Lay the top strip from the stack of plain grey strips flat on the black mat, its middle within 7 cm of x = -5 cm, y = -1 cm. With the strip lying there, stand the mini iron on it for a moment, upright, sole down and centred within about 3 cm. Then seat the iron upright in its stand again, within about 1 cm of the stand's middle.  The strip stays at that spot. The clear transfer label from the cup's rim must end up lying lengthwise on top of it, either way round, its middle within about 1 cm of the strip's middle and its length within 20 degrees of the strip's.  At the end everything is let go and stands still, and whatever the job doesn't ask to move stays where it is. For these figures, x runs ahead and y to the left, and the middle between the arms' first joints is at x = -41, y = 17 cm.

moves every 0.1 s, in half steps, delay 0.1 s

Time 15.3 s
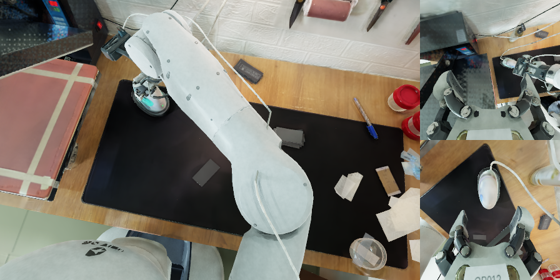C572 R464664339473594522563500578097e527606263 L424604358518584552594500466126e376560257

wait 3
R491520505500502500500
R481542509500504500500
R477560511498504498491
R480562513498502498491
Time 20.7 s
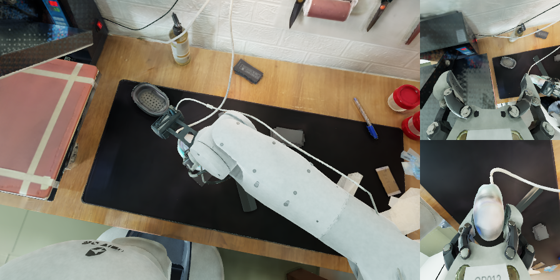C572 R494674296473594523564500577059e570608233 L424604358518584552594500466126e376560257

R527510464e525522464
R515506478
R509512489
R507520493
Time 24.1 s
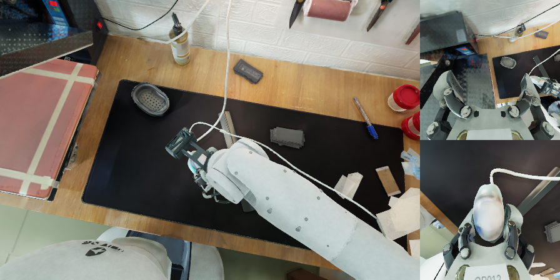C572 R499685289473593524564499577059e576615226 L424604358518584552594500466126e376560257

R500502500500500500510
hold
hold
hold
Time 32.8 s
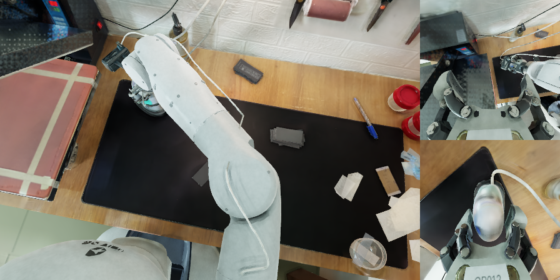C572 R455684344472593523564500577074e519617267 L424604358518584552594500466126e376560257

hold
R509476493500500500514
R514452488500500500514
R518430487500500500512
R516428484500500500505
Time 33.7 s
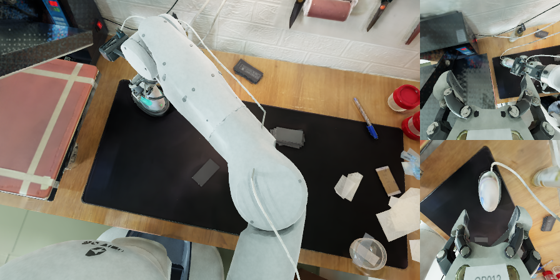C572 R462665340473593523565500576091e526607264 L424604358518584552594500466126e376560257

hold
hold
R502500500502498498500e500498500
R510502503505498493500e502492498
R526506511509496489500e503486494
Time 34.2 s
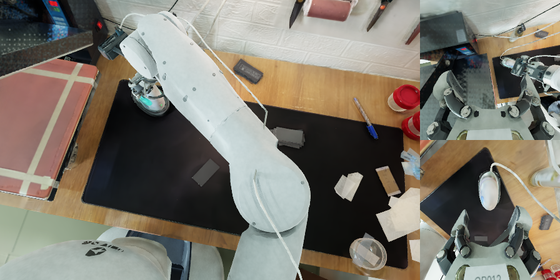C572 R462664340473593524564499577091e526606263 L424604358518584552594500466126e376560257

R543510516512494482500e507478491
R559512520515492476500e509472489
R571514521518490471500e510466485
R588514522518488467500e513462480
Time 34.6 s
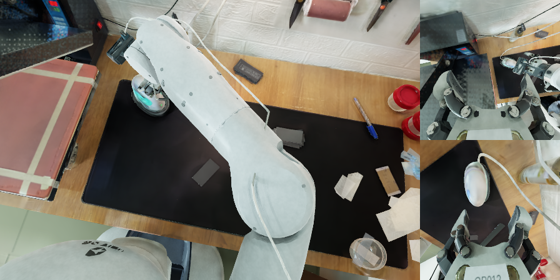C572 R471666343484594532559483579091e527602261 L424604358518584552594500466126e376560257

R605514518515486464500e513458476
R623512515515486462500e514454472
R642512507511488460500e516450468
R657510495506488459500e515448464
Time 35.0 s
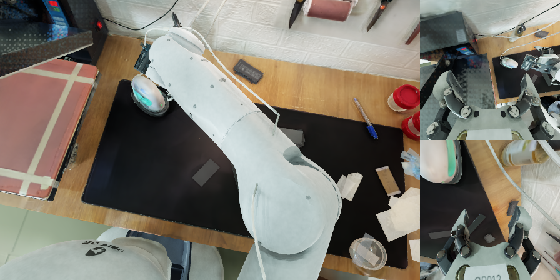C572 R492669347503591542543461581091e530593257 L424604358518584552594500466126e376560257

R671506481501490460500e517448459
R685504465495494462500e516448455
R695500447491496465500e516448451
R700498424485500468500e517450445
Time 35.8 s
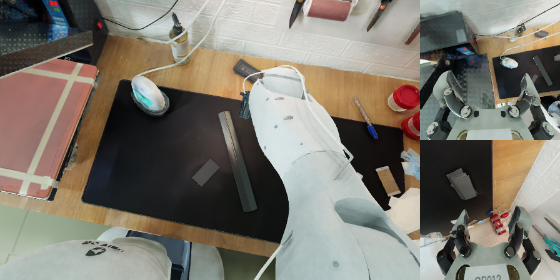C572 R564671322540587529519461590091e536574237 L424604358518584552594500466126e376560257

R642498327476520499500e513464434
R619502320476522505500e511470436
R594504320479524509500e510474438
R569508323479526511500e508478440
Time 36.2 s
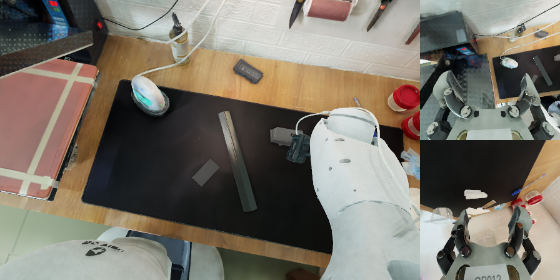C572 R590672288542590509531477592091e539568225 L424604358518584552594500466126e376560257

R546512334482526515500e509482444
R524514351486522516500e507486449
R510514369490520515500e504488453
R499514389492518515500e503492459
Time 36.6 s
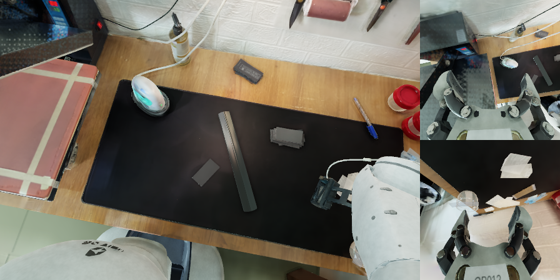C572 R598674256532594492546492588091e540564214 L424604358518584552594500466126e376560257

R494512412494516515500e504494467
R491508437495512511500e503496475
R495504462499508506500e500498486
R498502484e499498494
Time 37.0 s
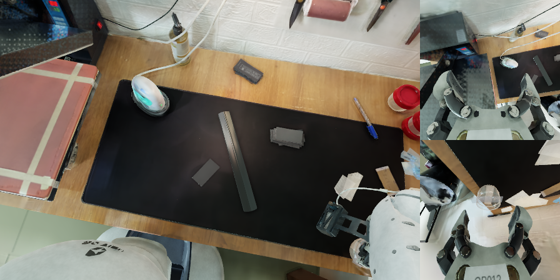C572 R597676240523596486555499584091e541563208 L424604358518584552594500466126e376560257

R501500496
hold
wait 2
R502516498
R504528497
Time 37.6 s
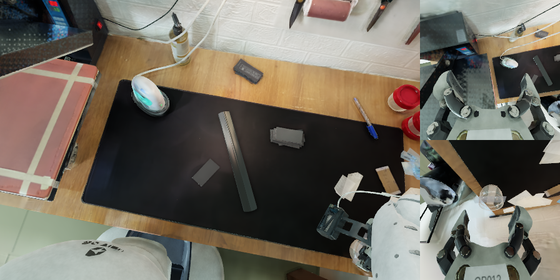C572 R597677239522596486556499583091e541563208 L424604358518584552594500466126e376560257

R501534494501500504500
R499524496
R502518498e499504522
R504516497e495504525
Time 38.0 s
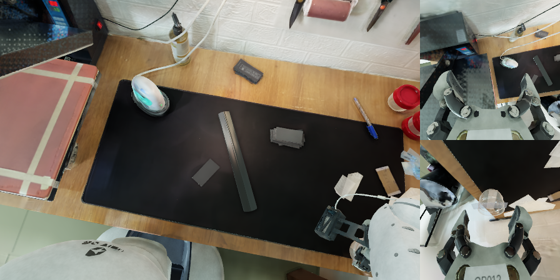C572 R597683239520597487556500583091e544565210 L424604358518584552594500466126e376560257

R507512493
R505512495
R504514497
R504512497
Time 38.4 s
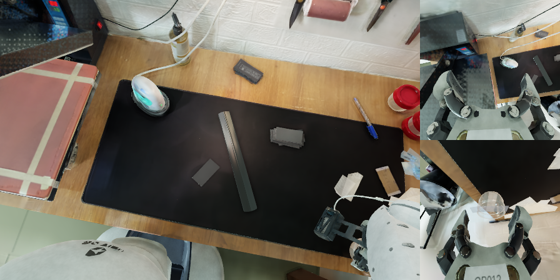C572 R598685239520597486556500583091e544566212 L424604358518584552594500466126e376560257

R504510497
R504506497500500500495
R502504500500500500495e495502511
R502502500500500500495e495500511
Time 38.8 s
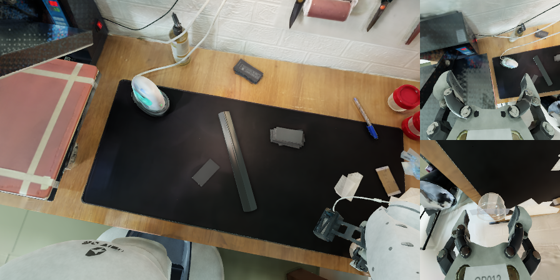C572 R598687238520597487556500583089e545566213 L424604358518584552594500466126e376560257

R504498499498500498495
R504498499500500498495
R502498500500500498495
R500498500500500500495
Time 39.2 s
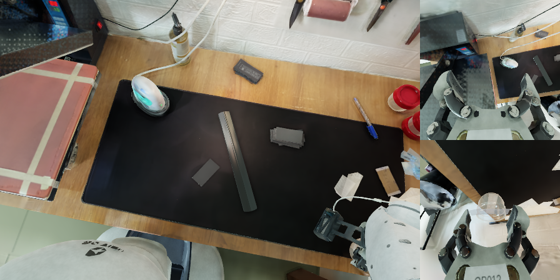C572 R599687238521597486556500583082e545567214 L424604358518584552594500466126e376560257

R500500500500500500495
R500500500500500500495
R500500500500500500495
R500500500500500500495
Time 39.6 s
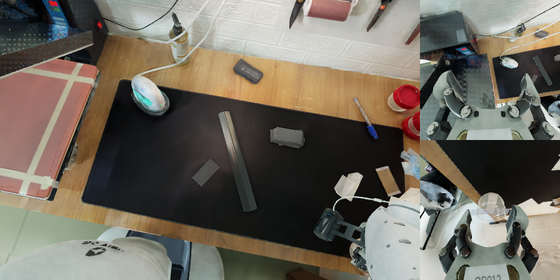C572 R599687238521597486556500583079e544566214 L424604358518584552594500466126e376560257

R500500500500500500508
hold
hold
hold
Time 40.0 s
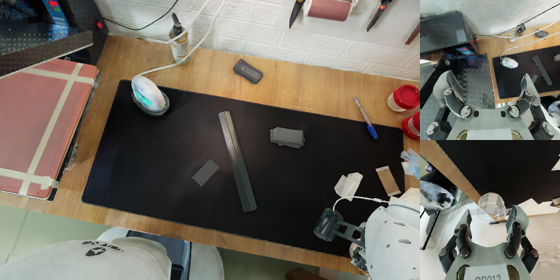C572 R599687238521597486556500583079e544566214 L424604358518584552594500466126e376560257

R491478505
R481454511
R461464524502502500500
R444486532
R434502531498500500500
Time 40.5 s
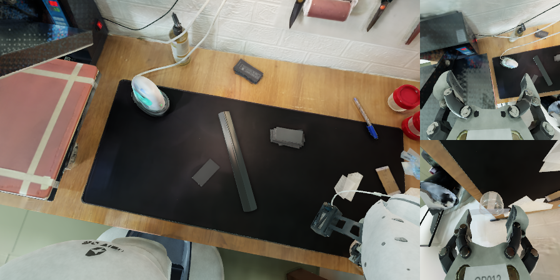C572 R593681241521597487557499582079e538563214 L424604358518584552594500466126e376560257

R434506531e445496542
R436508531498500500500e447498540
R435508529
R435508529498502500500
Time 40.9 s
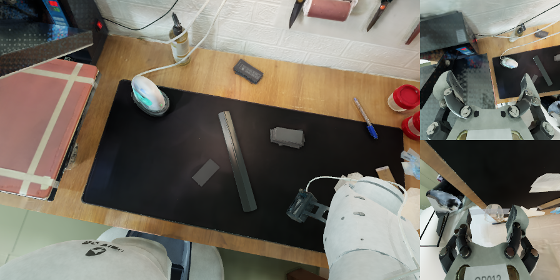C572 R580681248520597486559499581079e527562221 L424604358518584552594500466126e376560257

R437508529
R437508529
R433508529498500500500
R435508529498502500500
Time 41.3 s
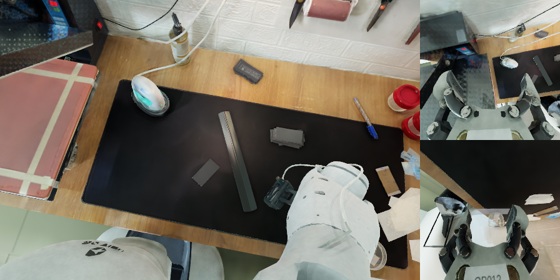C572 R567682255520597486560499580079e518563226 L424604358518584552594500466126e376560257

R437508529
R435508529498500498500e480502505
R436506531e496500499
R432506536500500502500
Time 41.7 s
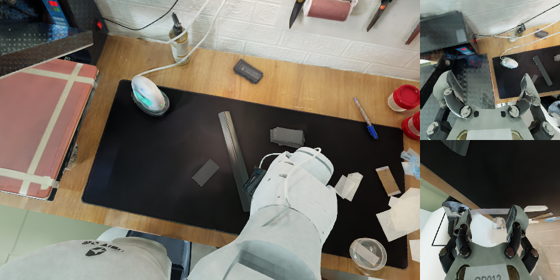C572 R555684260520597484562500578079e510564229 L424604358518584552594500466126e376560257

R434506537
R438506533500500500500e493504507
R436506531e509502505
R430506536500502502500
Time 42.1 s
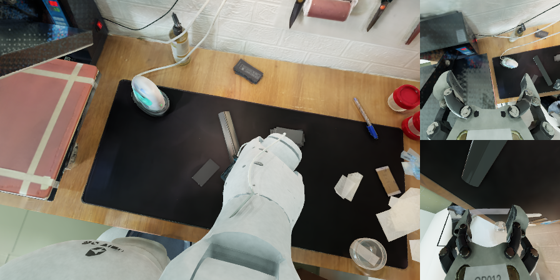C572 R542685267520597484564500577079e506565231 L424604358518584552594500466126e376560257

R432506536
R436508535e506508515
R436508533500500500500e522506515
R430508534
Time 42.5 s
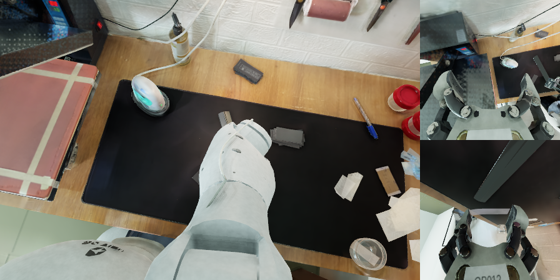C572 R529686273520596483565499576079e505567233 L424604358518584552594500466126e376560257

R432508534500502502500
R434508533e511516525
R436510533e526516527
R434512531
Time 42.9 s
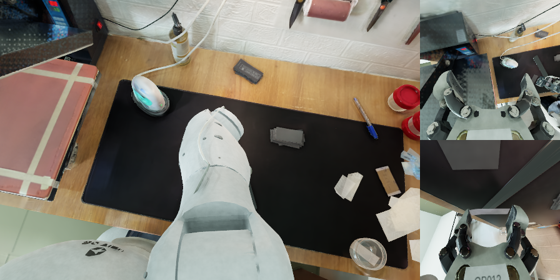C572 R517687280520596483566499575079e506569237 L424604358518584552594500466126e376560257

R445510526
R458508520e517516522
R475506511e535512517
R475506509
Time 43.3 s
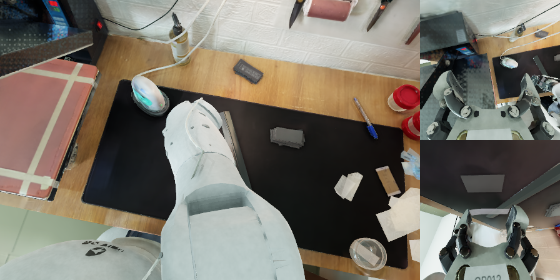C572 R508689284520597483566499575079e507573242 L424604358518584552594500466126e376560257

R477504509
R477504511
R481504509e520512513
R485504506e526512513
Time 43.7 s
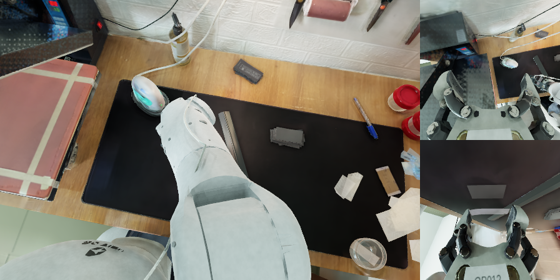C572 R504690286520597483566499575079e509574244 L424604358518584552594500466126e376560257

R482504504
R485504506
R487502506
R488502504e515508508
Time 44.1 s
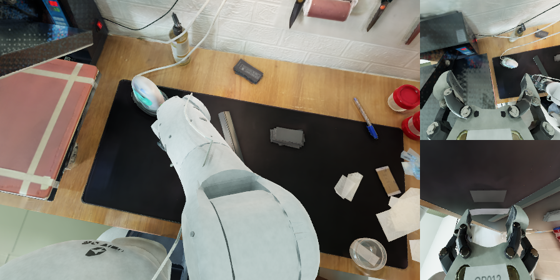C572 R501691287519597483566500575079e512576246 L424604358518584552594500466126e376560257

R492502503e517506508
R494500501
hold
hold
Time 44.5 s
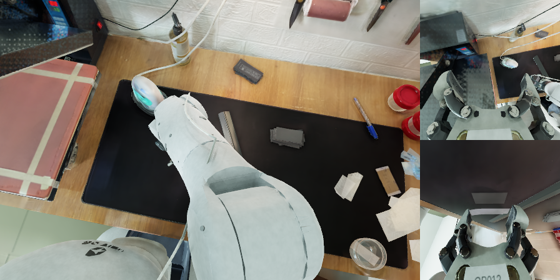C572 R500691288519597483566500575079e513577247 L424604358518584552594500466126e376560257

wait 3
R498512502
R498520502
R498524500
R500520500
R500516500e514514512
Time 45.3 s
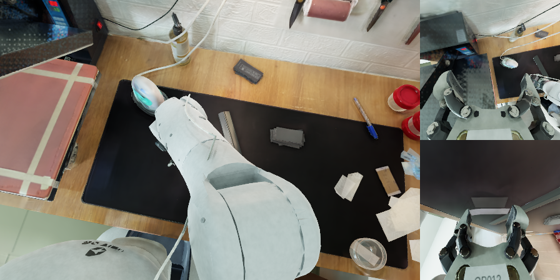C572 R500694288519597483566500575079e513579249 L424604358518584552594500466126e376560257

R502516500e516514512
R495516497
R496514499
R498512500
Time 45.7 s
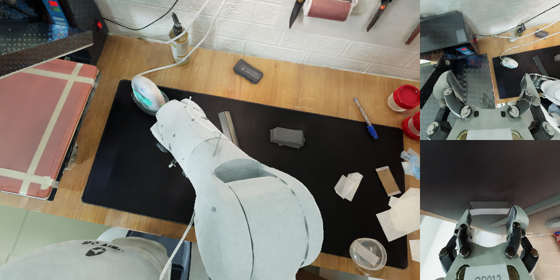C572 R500697288519597483566500575079e515581251 L424604358518584552594500466126e376560257

R500508500
hold
hold
hold
R502502498500498498515
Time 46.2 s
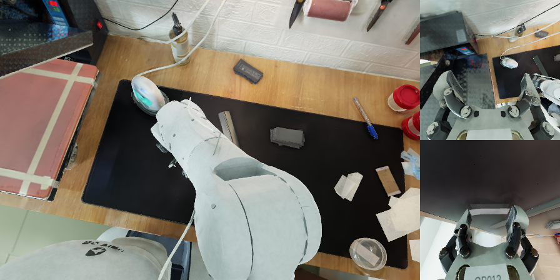C572 R499698288519597483566500575079e515582251 L424604358518584552594500466126e376560257

R500502498500498498515
R500500498500500500510
hold
hold
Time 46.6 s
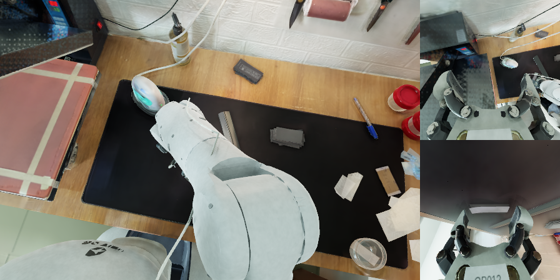C572 R500698288520597484565500576093e514581251 L424604358518584552594500466126e376560257

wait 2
R500476500
R500454500
R504442497
R509440491
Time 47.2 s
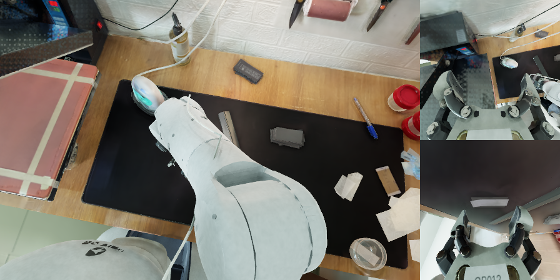C572 R500692288520597483566500575094e515579248 L424604358518584552594500466126e376560257

R514440486
R518442485
R511466490
R502488498
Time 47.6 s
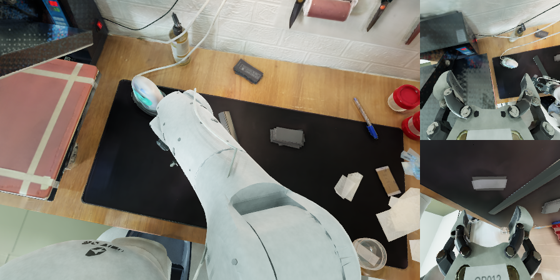C572 R503681285519597484566500575094e518573242 L424604358518584552594500466126e376560257

hold
hold
hold
hold
